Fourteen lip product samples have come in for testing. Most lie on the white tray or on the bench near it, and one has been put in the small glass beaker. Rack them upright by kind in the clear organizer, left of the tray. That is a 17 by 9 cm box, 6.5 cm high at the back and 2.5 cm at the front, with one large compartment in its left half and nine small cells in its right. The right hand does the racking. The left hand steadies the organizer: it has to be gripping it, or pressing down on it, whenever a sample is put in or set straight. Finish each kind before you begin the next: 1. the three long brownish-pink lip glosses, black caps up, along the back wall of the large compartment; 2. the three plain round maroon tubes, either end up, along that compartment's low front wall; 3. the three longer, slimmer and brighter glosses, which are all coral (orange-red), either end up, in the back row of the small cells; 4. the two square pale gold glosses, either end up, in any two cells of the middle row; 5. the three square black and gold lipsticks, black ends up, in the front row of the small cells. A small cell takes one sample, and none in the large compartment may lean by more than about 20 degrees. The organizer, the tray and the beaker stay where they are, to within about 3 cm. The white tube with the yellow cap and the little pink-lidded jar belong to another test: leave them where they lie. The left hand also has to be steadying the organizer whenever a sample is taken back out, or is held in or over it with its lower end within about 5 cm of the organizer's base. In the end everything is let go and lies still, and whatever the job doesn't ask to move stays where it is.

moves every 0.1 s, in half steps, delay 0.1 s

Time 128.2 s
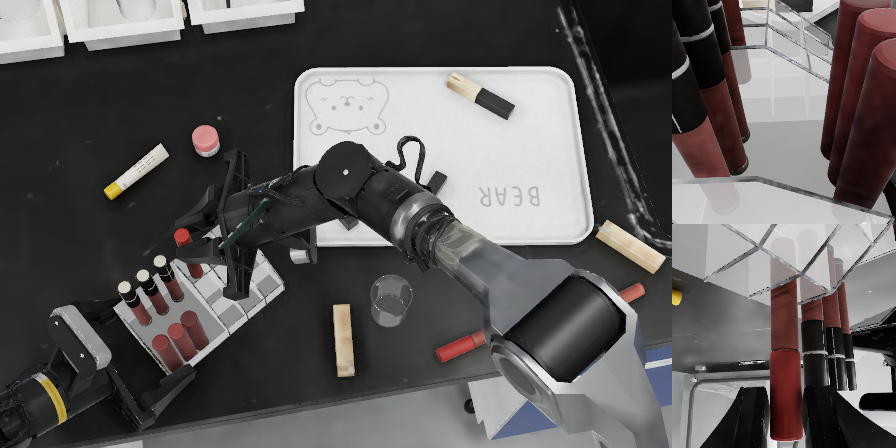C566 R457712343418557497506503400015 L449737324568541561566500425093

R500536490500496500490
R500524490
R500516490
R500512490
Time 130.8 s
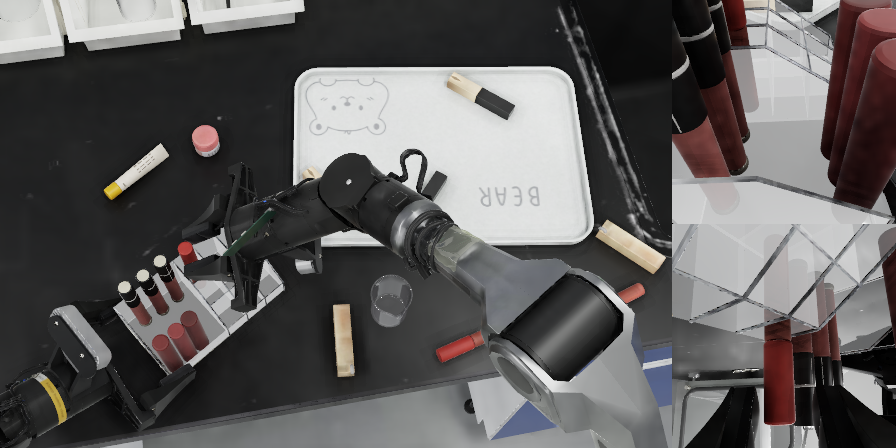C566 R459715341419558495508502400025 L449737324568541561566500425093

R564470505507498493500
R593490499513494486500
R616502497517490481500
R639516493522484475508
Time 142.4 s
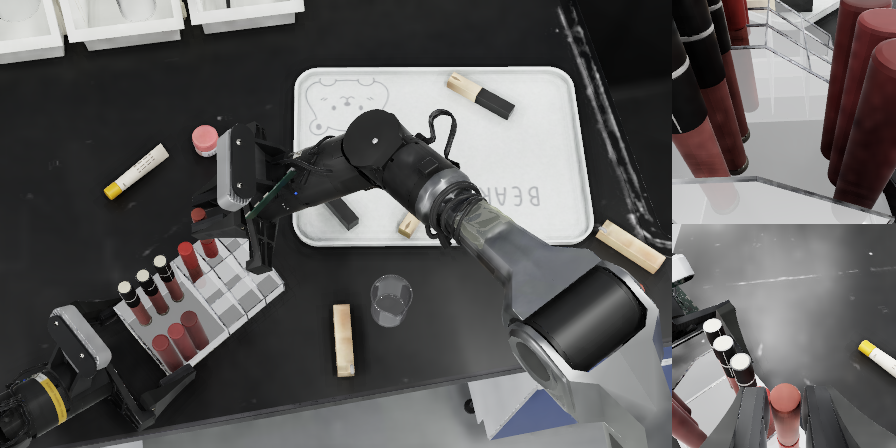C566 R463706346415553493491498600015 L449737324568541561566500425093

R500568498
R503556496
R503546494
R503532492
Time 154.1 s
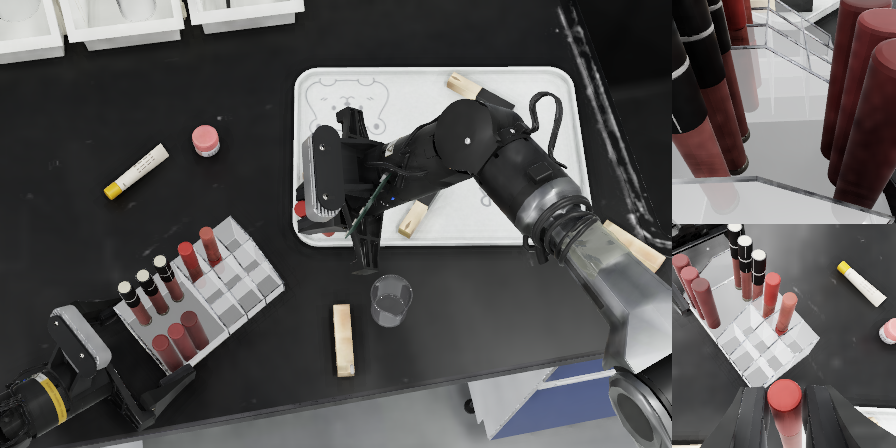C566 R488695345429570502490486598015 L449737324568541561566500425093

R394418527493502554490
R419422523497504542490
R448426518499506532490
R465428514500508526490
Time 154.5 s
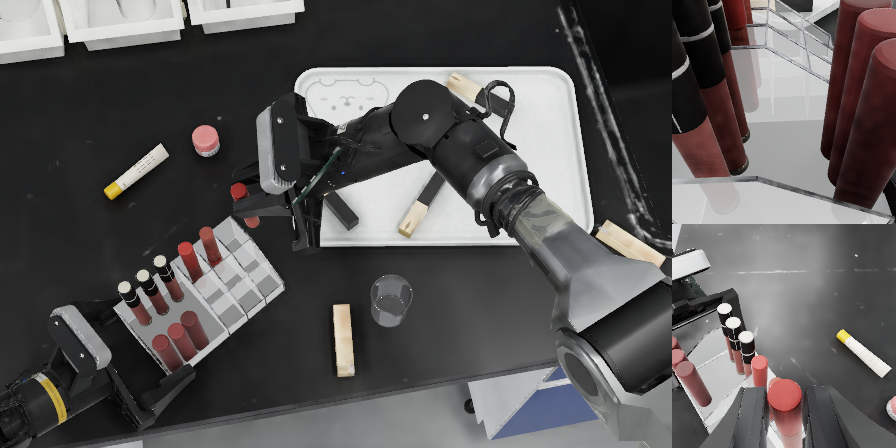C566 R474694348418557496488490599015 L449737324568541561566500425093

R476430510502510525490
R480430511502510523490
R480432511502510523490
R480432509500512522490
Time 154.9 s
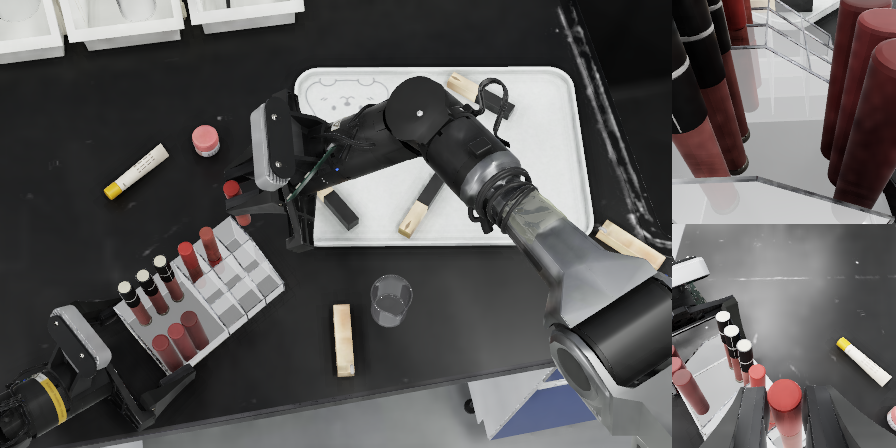C566 R473693348417555495487490599015 L449737324568541561566500425093

R482438509501510520490
R488450508501508516490
R493464507502506511490
R497480504501504506490
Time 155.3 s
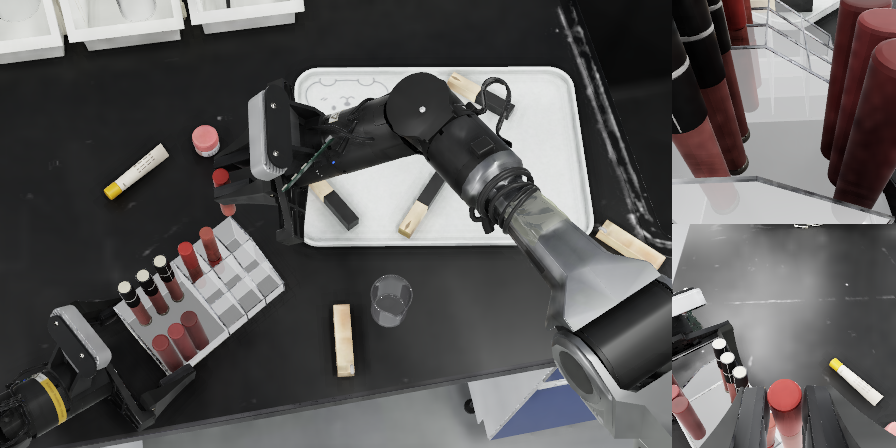C566 R470687349413549498491489599015 L449737324568541561566500425093

R500492502
hold
hold
hold
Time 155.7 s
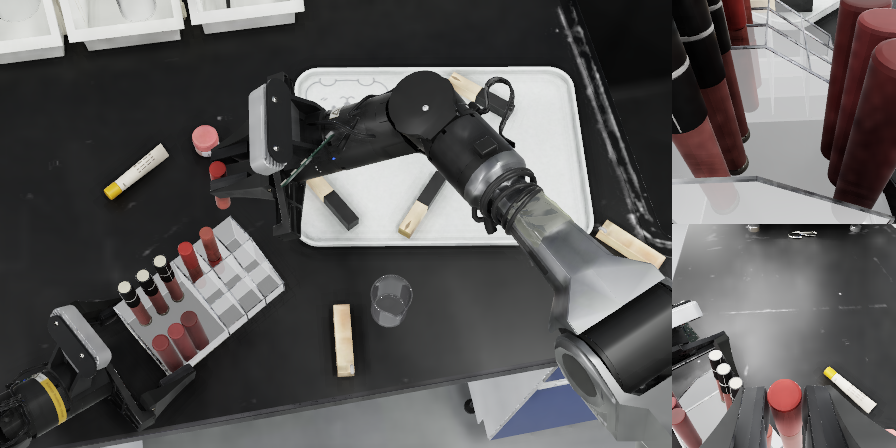C566 R470685349412547499493488599015 L449737324568541561566500425093

hold
R498522498494500497490
R496540497491500494490
R494554497489498492490
R492566497485498491490
R492574501486498489490
R493576503486498489490
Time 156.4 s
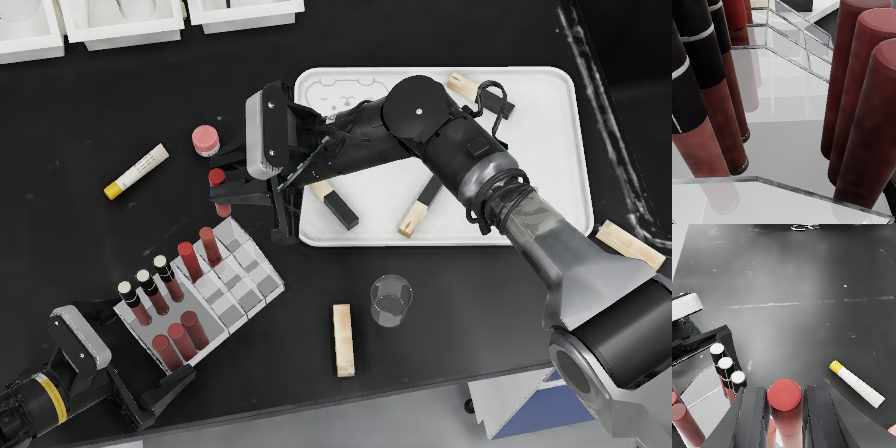C566 R469690349413549497492491599015 L449737324568541561566500425093

R493572505485498491490
R493570507487498492490
R493562505489498492490
R495554503491498494490
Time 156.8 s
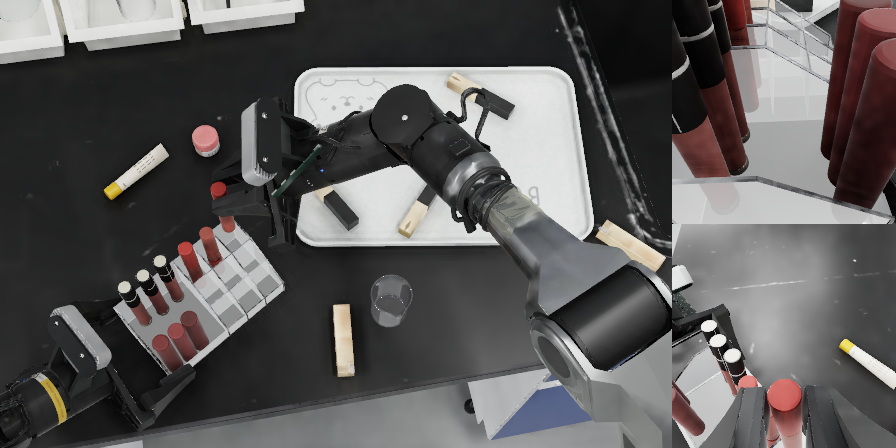C566 R469700350415552494492498600015 L449737324568541561566500425093

R496550499492496497490
R498554500494496499490
R500558498494496499490
R502562498494494499490
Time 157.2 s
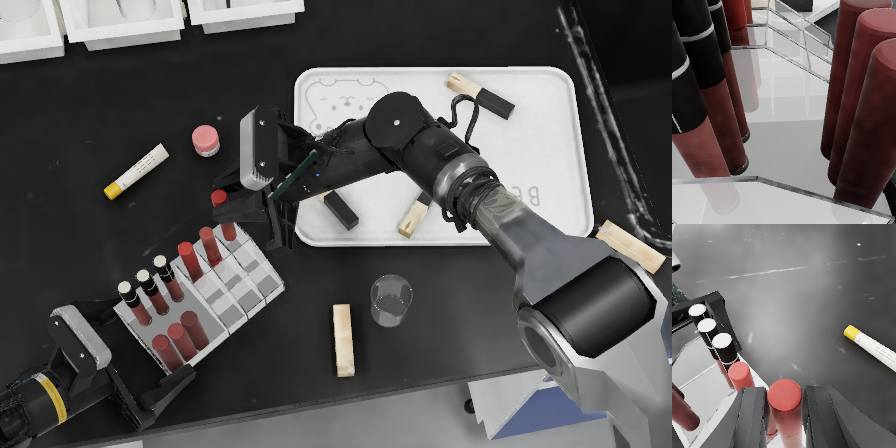C566 R468706351415553493492501600015 L449737324568541561566500425093

R505564497494494497490
R505562497494494497490
R507552497496496499490
R507540495496496499490
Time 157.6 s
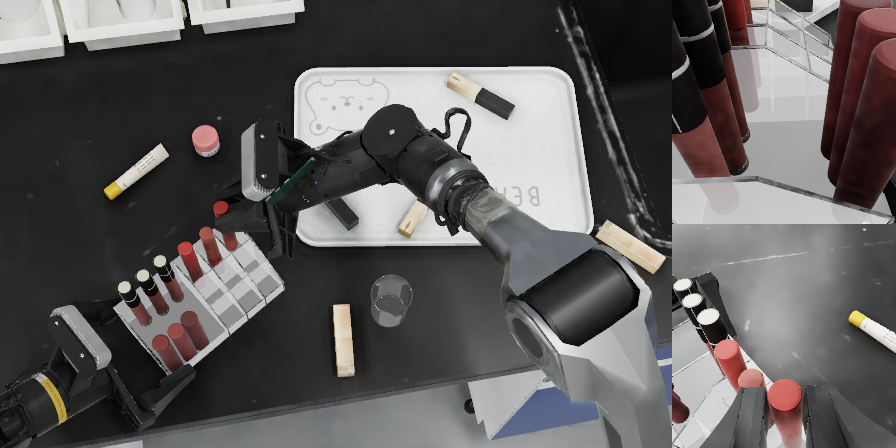C566 R467714352416553492492502600015 L449737324568541561566500425093

R507528493496496499490
R507518493496496499490
R508514491496496497490
R508514491494494497490
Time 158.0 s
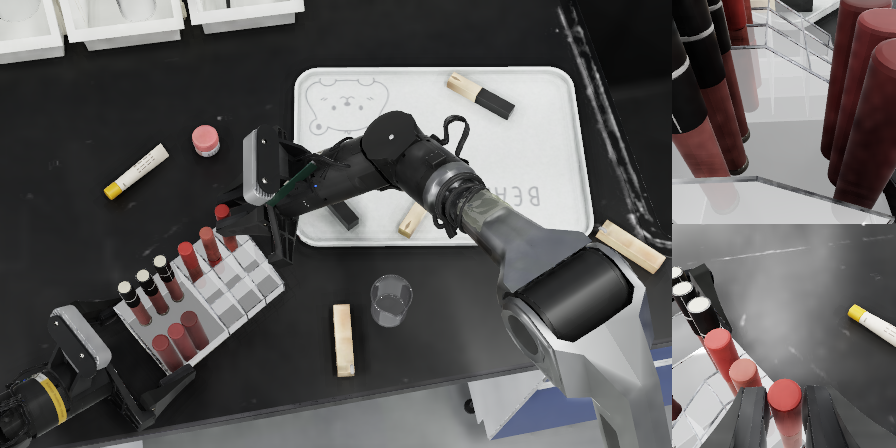C566 R467716352415552492492502600015 L449737324568541561566500425093

R508516489494494497490
R508514489494494497490
R508510489496494499490
R506508489496494499490
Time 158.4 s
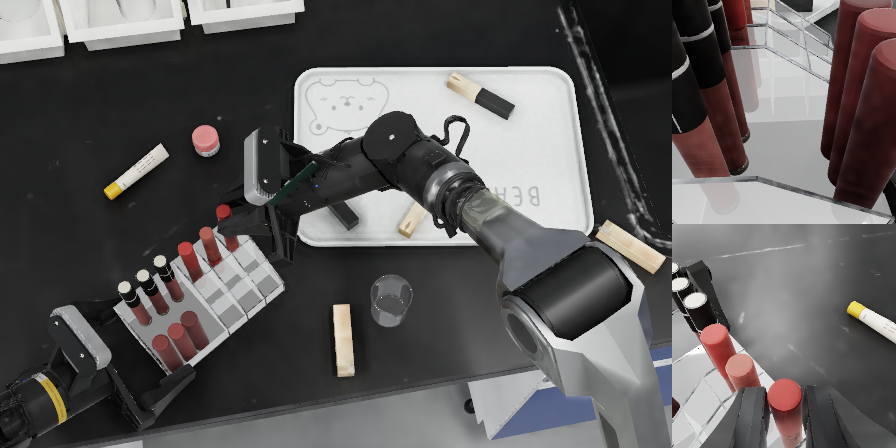C566 R468717352415553492492503600015 L449737324568541561566500425093

R504506490
R501504494
R501502496
hold
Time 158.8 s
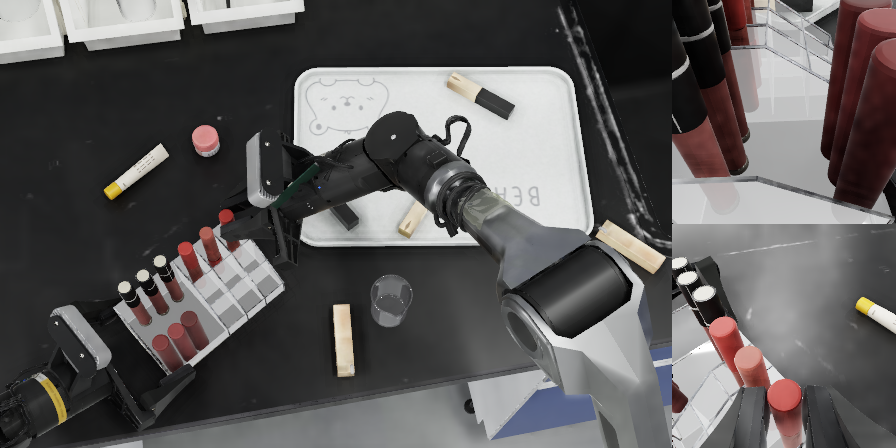C566 R468718351416553489490504599015 L449737324568541561566500425093

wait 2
R500500500500500500514
R500500500500500500510
R500500500500500500506
hold
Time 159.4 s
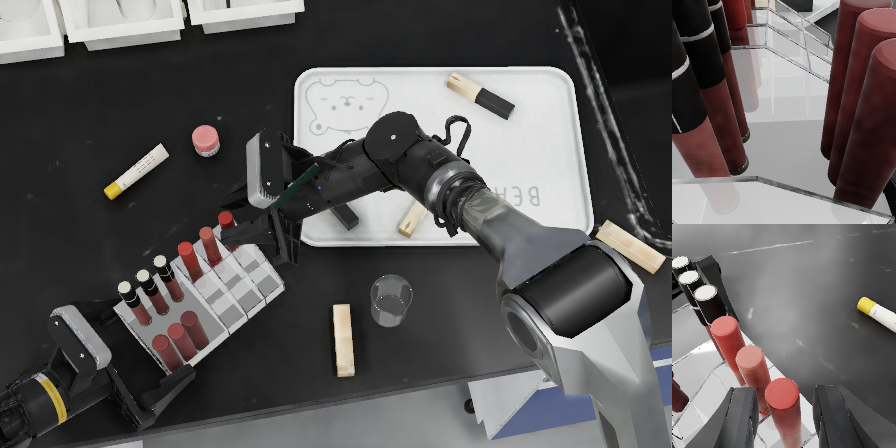C566 R468718351416553489490504599025 L449737324568541561566500425093

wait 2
R510488500
R520476501
R526464500
R530448501502502498500
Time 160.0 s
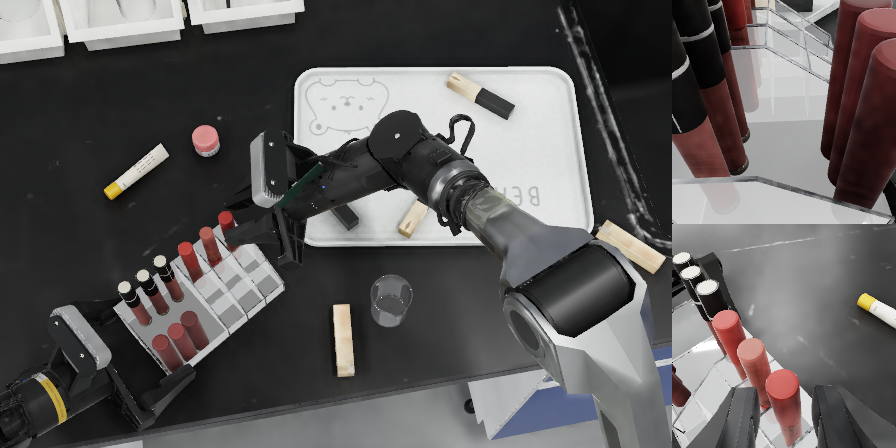C566 R470717351416553489489505599024 L449737324568541561566500425093

R534456490510496489500
R536470480519490481500
R542492467534482469500
R546506457543478459500
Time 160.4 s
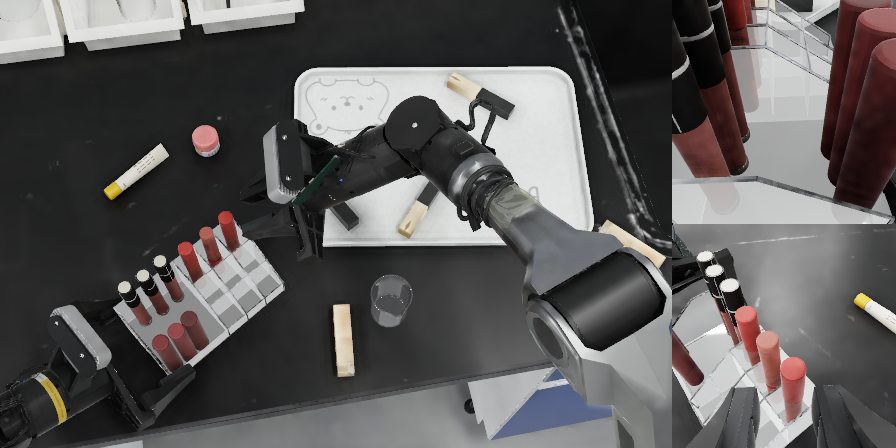C566 R476712350420559489485498599024 L449737324568541561566500425093

R545518451550470454500
R542524454557468453500
R540528458559462453512
R541532462561460453512
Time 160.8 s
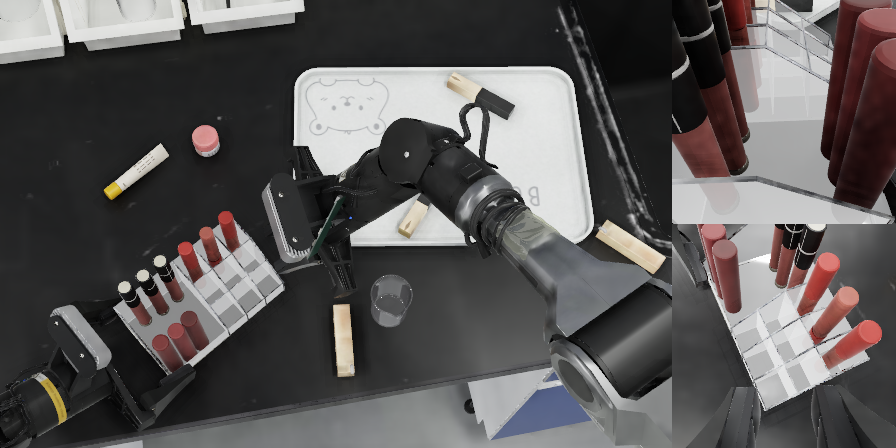C566 R484713339439579491463482591027 L449737324568541561566500425093

R538532468562456456506
R538532470562454458500
R533532473560448459500
R531532475559446461500
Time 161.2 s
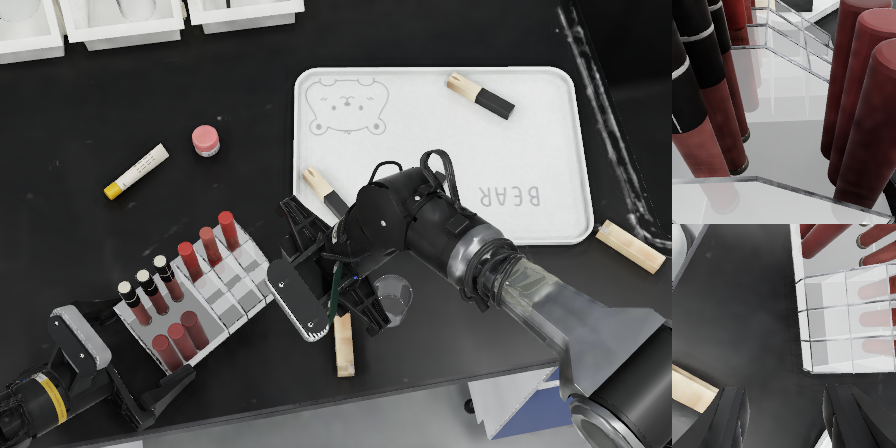C566 R492718330462593500434473570035 L449737324568541561566500425093

R528532476557440463500
R526534476557438463500
R522536477555434465500
R518538479554430467500
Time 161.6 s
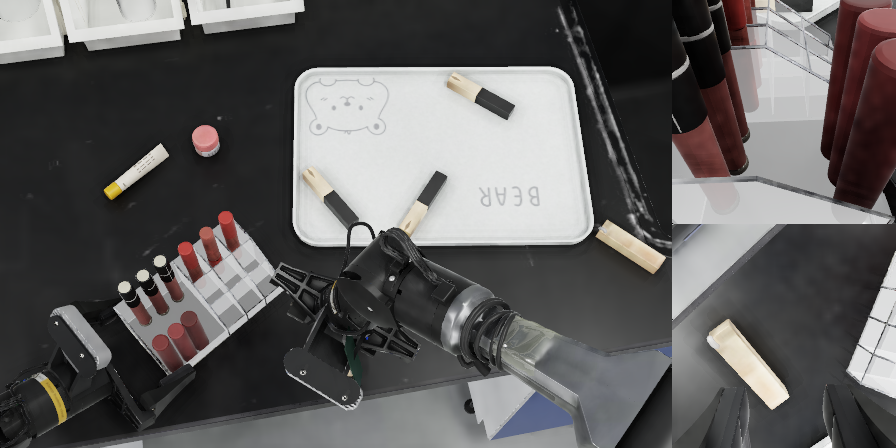C566 R499723321481597513411477539035 L449737324568541561566500425093

R513538484547434471500
R506538489542438477500
R498536498533450483500
R493536503526460490500
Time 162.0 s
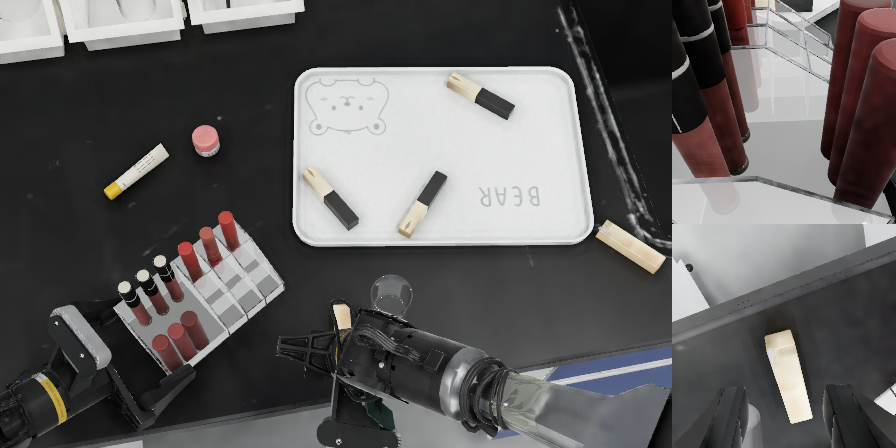C566 R504728314491596525401489506035 L449737324568541561566500425093

R486524510519472495500
R483516515514480498500
R483510517512486500500
R483510517512486502500
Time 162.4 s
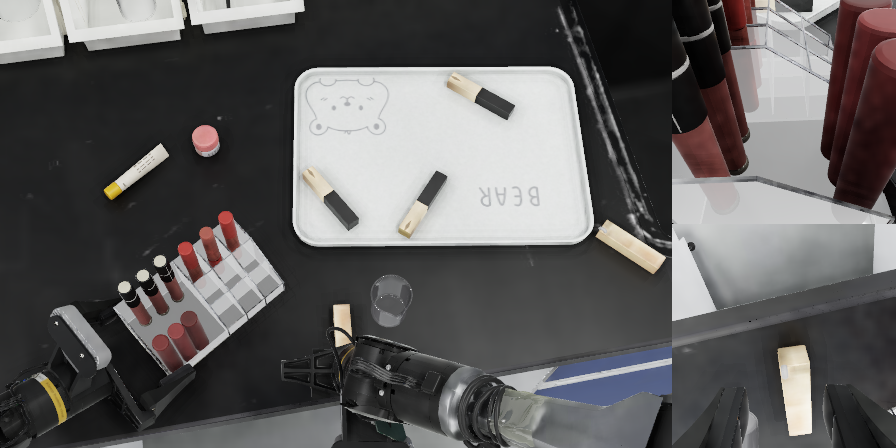C566 R505731313492595529400492497035 L449737324568541561566500425093

R483510517512486502500
R483510517512486500500
R487508514508490499500
R492508509506494499500
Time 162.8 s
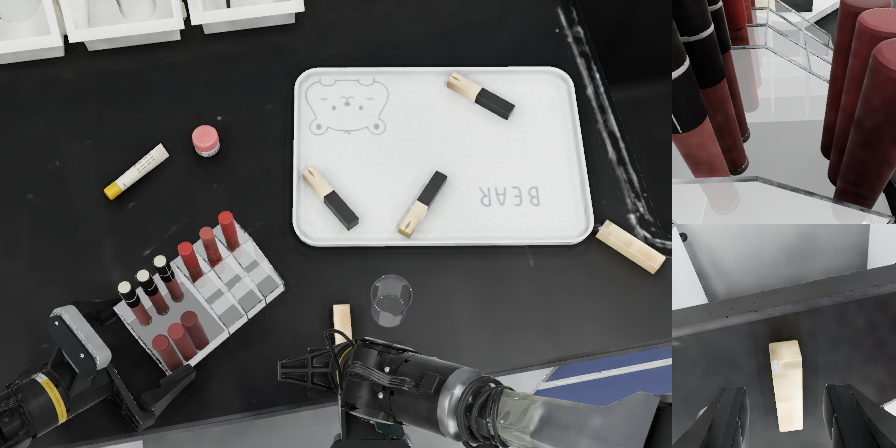C566 R503731315490594532401492493035 L449737324568541561566500425093

R495504505
R498502502
hold
hold
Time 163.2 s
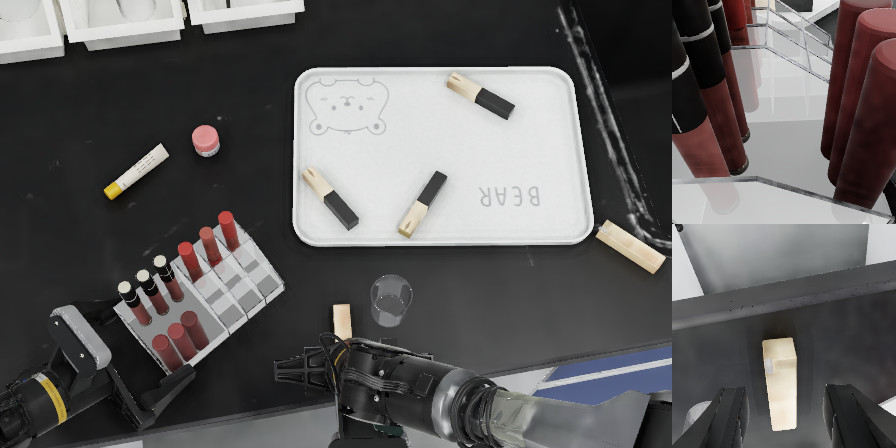C566 R502732315489594533401492491035 L449737324568541561566500425093

hold
R500516500497500495500
R500530500495498491500
R500540500494498489500
R498540500494498489500
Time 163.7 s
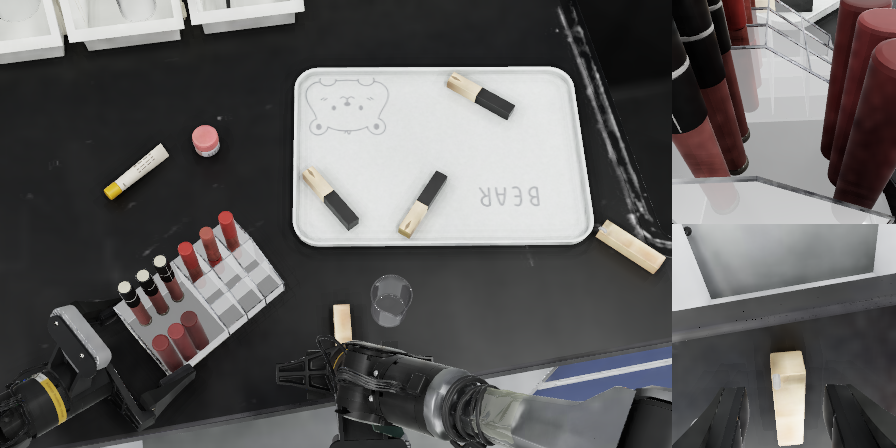C566 R503735315493595532401496491035 L449737324568541561566500425093

R494530501497500493500
R492520501497500495500
R494512501
R496508501498502498500
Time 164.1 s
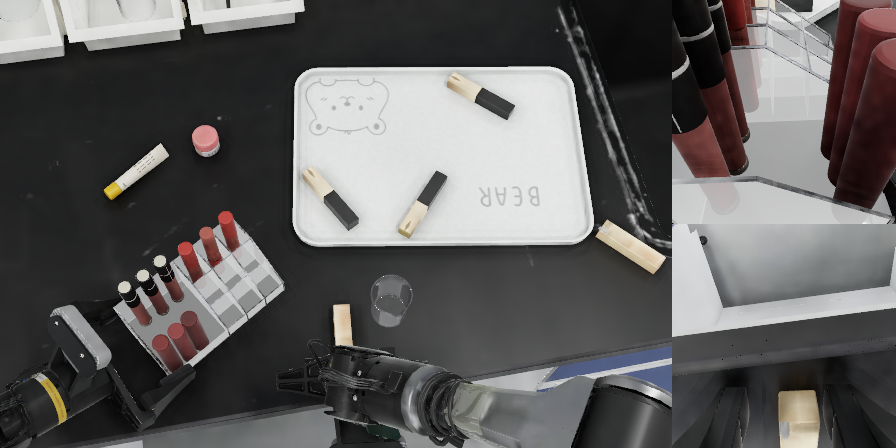C566 R504741315498596529400500491035 L449737324568541561566500425093

R498508500
R498506500
R500506498
R500506498
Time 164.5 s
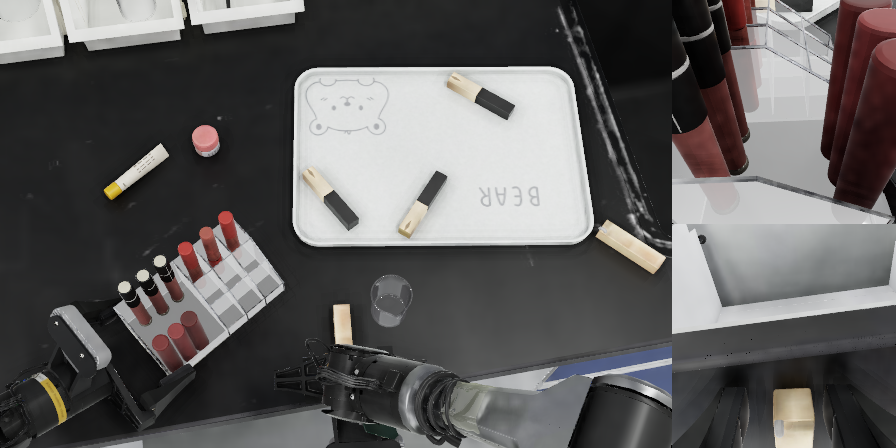C566 R503741315498596529400500491035 L449737324568541561566500425093

R500508498498500498476
R500508498498500498476
R500506498498500498487
R498506498498502500493
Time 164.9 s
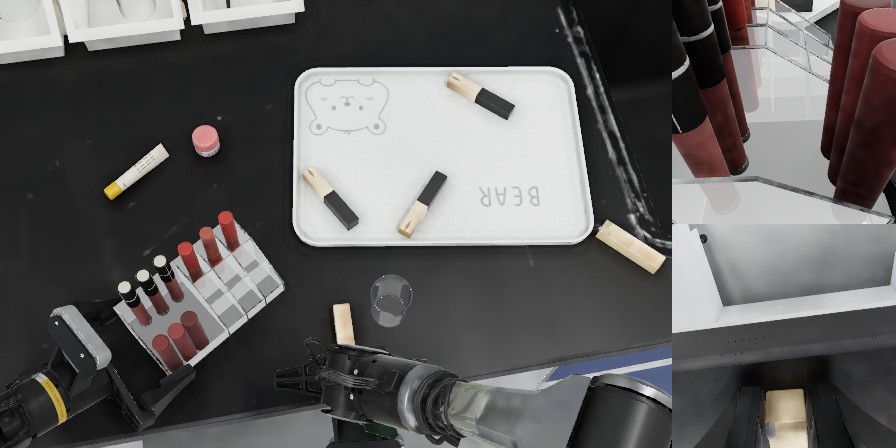C566 R503741315498596530400501490019 L449737324568541561566500425093

R500506498498502500493
R500506498498502500493
R498490498500500502490
R498472500503500507490
R498474500503500507490
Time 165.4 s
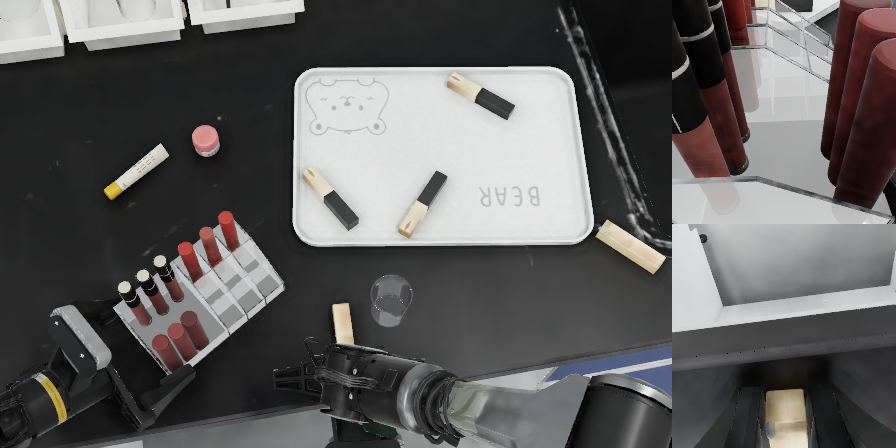C566 R503741315498596530400501490019 L449737324568541561566500425093

R498478500501500506490
R498480500
R500480500
R500480500
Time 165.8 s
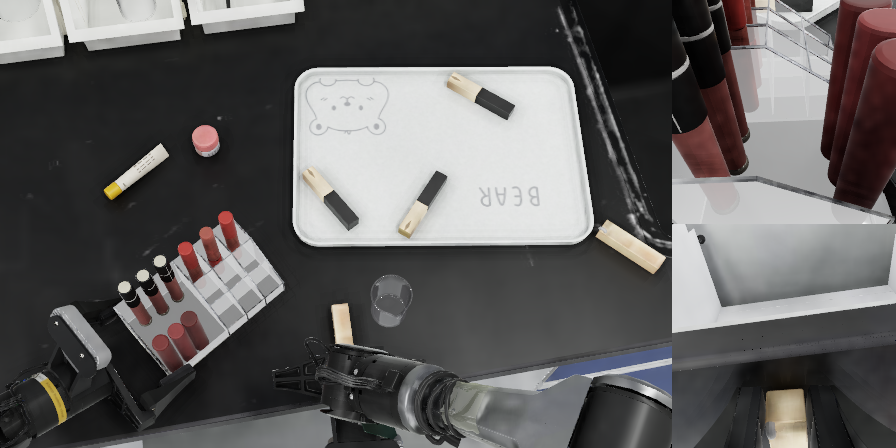C566 R503741315497596529400500491019 L449737324568541561566500425093

R500480502
R500484502
R502490502
R504496501
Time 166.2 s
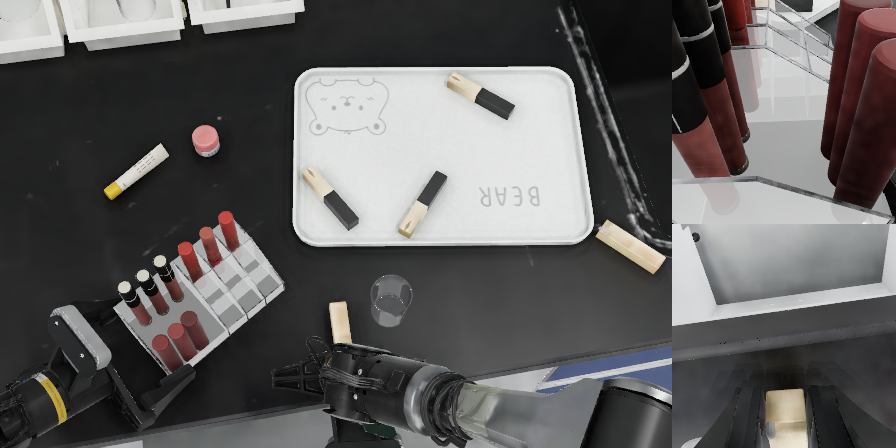C566 R502739315495595530401498490019 L449737324568541561566500425093

R504498501
hold
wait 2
R498486502500502502490
R498470502499504504490
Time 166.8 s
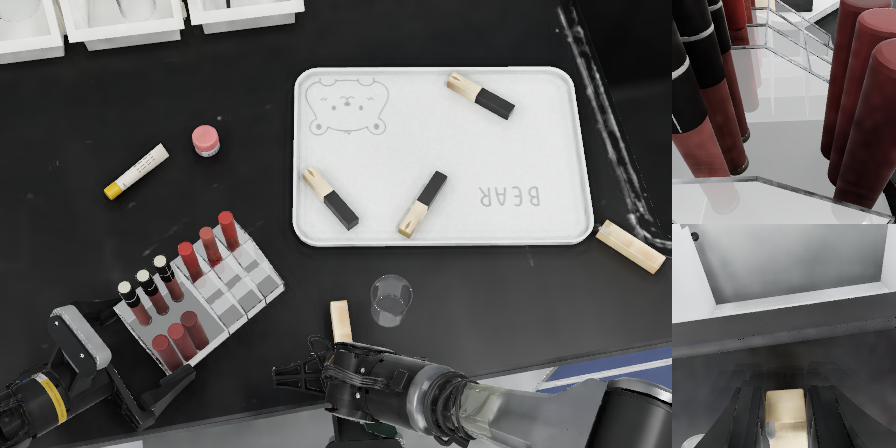C566 R502738315495595530401498490019 L449737324568541561566500425093

R482454509499514516490
R465444516497522530490
R447440524494536546490
R439440526491546555490
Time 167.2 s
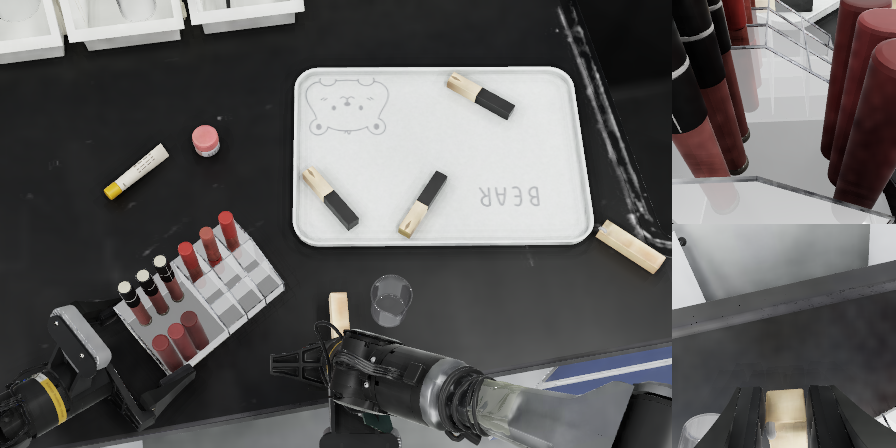C566 R501733316489595529401489498019 L449737324568541561566500425093

R432442529489552563490
R430444529487556567490
R432444529484556568490
R434444531484558570490
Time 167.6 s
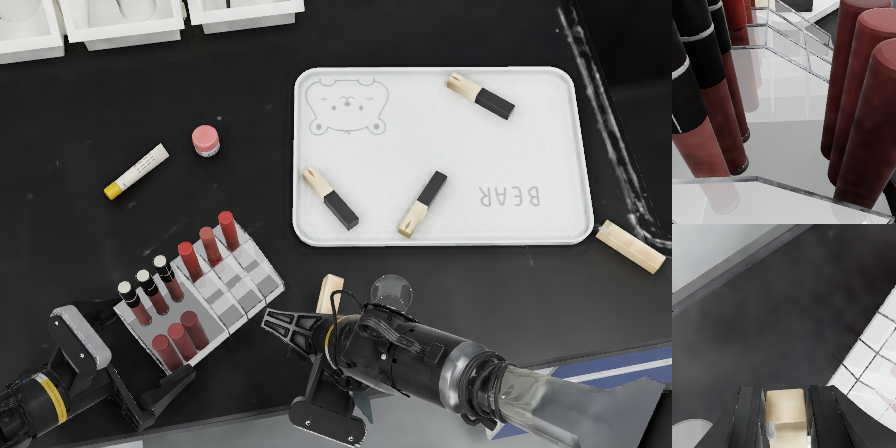C566 R494726320471591529411464527019 L449737324568541561566500425093

R436444532482558570490
R440446530480558570490
R442446531478558569490
R444444533478560571490
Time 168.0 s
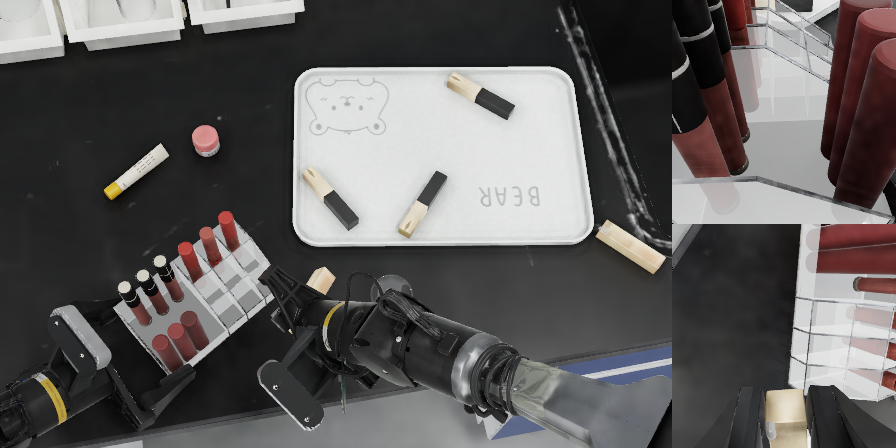C566 R487722323454583531438445556019 L449737324568541561566500425093

R445442535478560573490
R447440538478560573490
R451440538478560573490
R453440541476560573490
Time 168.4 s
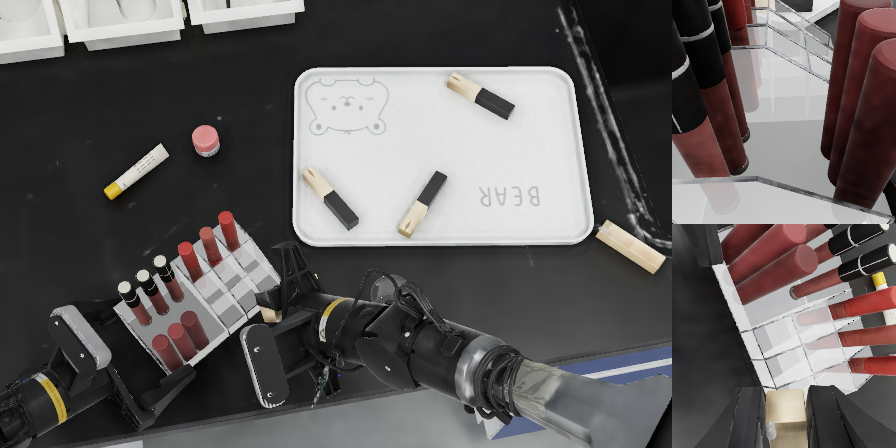C566 R480717325441572537477441578019 L449737324568541561566500425093

R453444539476558573490
R455446537475556575490
R456446533475554575490
R456444533477554577490
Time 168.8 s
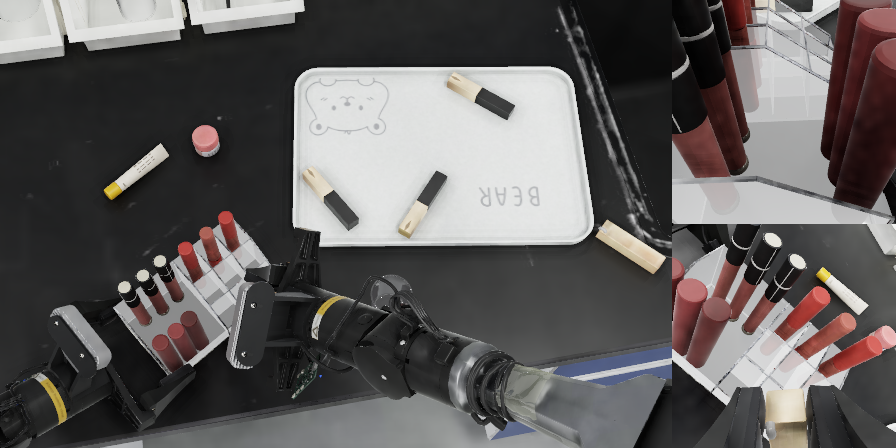C566 R475714329434559546521455587019 L449737324568541561566500425093

R456440533479552578490
R458438535479552580490
R462438534484548572490
R464438533489542567490
